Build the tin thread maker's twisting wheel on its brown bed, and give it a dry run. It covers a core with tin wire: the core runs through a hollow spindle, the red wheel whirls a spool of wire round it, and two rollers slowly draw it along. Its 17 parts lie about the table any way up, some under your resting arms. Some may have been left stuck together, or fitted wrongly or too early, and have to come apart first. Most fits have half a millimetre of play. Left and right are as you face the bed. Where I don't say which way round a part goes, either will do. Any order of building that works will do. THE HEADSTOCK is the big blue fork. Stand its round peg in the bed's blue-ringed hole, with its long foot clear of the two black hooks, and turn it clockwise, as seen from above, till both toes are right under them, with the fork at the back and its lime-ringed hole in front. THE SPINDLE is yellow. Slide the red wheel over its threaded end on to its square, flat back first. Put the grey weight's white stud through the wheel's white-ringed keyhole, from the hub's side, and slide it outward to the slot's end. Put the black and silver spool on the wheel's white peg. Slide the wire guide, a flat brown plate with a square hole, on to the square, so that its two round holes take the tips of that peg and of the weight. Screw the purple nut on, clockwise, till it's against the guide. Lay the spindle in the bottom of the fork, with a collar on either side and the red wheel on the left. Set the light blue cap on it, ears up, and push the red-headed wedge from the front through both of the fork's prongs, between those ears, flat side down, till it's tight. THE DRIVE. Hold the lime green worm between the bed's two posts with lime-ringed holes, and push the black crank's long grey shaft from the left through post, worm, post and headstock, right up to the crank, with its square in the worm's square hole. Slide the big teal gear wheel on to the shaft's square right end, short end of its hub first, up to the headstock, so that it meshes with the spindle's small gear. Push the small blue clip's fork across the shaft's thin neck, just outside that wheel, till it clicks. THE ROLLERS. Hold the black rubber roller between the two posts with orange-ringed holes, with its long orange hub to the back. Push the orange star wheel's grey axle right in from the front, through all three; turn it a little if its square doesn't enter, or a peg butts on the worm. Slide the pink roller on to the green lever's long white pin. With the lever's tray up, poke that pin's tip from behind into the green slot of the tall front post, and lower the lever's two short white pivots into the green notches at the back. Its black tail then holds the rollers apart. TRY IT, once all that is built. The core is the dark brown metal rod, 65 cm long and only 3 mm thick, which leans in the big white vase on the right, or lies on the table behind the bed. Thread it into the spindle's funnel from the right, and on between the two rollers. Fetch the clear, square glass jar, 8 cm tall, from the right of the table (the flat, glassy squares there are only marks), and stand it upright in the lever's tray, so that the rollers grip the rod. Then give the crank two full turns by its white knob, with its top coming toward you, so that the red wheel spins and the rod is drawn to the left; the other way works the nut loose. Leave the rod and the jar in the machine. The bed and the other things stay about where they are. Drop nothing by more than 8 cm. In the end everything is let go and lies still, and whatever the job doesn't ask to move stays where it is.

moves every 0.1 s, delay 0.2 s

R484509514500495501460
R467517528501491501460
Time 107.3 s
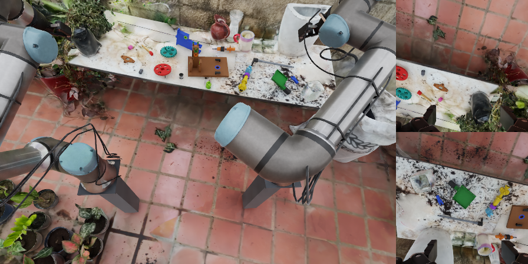C561 R617641434499588547400501495087 L381639424498586551400501494088

R452526541501487502460
R441531549502484502490
R435534553502483502472
R432536555502482502487
R431536556502481502500
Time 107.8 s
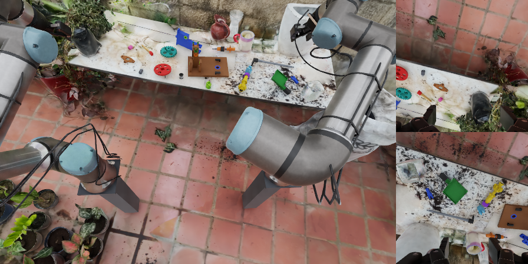C561 R605647444492588548401500484047 L381639424498586551400501494088

R430537556502481502500
R430537556502481502500
R429537556502481502500
R429537556502481503500
R430537556502481503500
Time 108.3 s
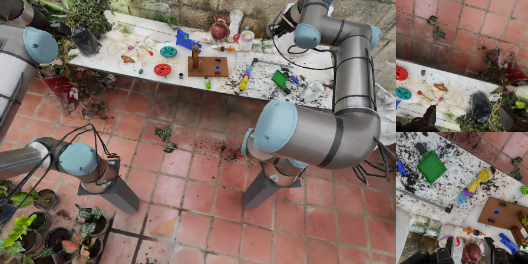C561 R585658461481586547406499465045 L381639424498586551400501494088

R430536556502482503500
R430536556502482502500
R430536556502481502500
R430536556502481502500
R430536556502481502500
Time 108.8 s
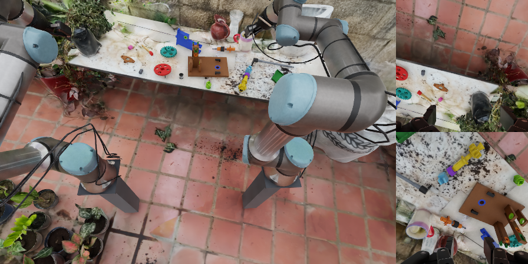C561 R564669478470585544415497447045 L381639424498586551400501494088

R430536556502481502500
R430537556502481502500
R430537556502481502500
R430537556502481502500
R430537556502481502500
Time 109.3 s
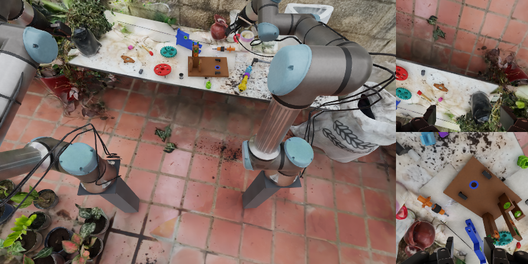C561 R543679495460583539427497432045 L381639424498586551400501494088

R430537556502481502500
R431537556502481502500
R431537556502481503500
R431537556502481503500
R431538555502481503500
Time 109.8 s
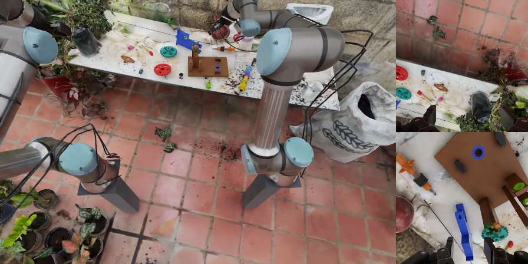C561 R522690512452582532442497419045 L381639424498586551400501494088

R430538555502481502500
R447529542501486502500
R463521528501490501500
R479513515500495501500
R489507507
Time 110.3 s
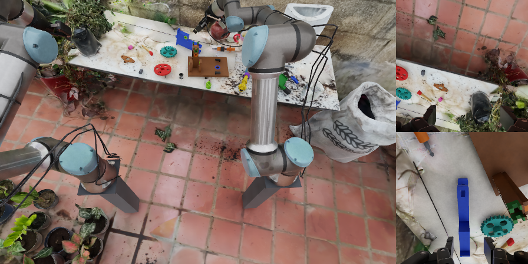C561 R504699527445580524458498409045 L381639424498586551400501494088

R494504503
R497503501
R498502500
hold
hold
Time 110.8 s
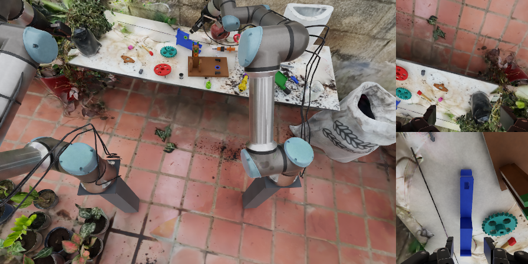C561 R501701529444579523459497409045 L381639424498586551400501494088

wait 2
R495509503
R490519506
R485526509
R481531511
R480531510
R480530510
